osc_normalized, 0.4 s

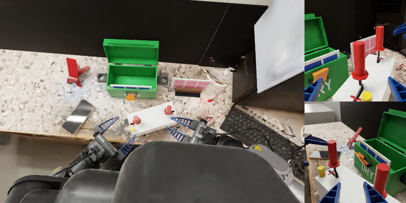R 238 -44 199, 39 90 -22, 92 -40 0, 30. L 212 126 170, 75 -66 -1, -66 -75 -2, 89. Camera 125 17 914, 26 2 -97, 8 -100 0

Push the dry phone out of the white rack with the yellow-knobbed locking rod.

[-0.102, 0.074, -0.042, -0.005, 0.002, 0.006, 0.38, -0.012, 0.070, -0.068, 0.067, 0.057, -0.109, -1.00]
